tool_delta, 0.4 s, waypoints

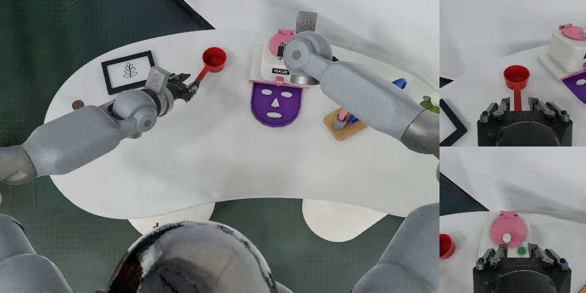R 195 993 690, 8 81 59, 99 0 -13, 36. L -72 1069 655, 40 62 68, 86 0 -51, 34. Camera 1143, 0 92 39, 100 0 0

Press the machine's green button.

R496510506499496500464 L500500500500500500501
